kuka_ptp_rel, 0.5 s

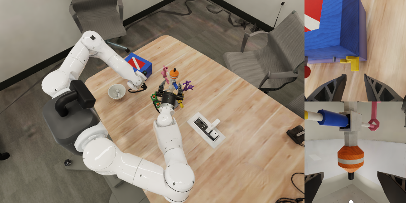R joints 3 -31 -28 -119 -103 24 21, 500 -32 335, 76 65 0, -65 76 0, 76. L joints -8 -56 38 -103 -149 -2 78, 442 239 99, 34 47 -82, 28 -88 -39, 24. Camera 44 -447 1146, 31 41 -86, 79 -61 0

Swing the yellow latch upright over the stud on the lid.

R: GRIP(76.2)
L: PTP_REL {A1 2.72, A2 -2.10, A3 5.05, A4 7.18, A5 1.12, A6 -0.06, A7 -7.25}
L: GRIP(23.6)
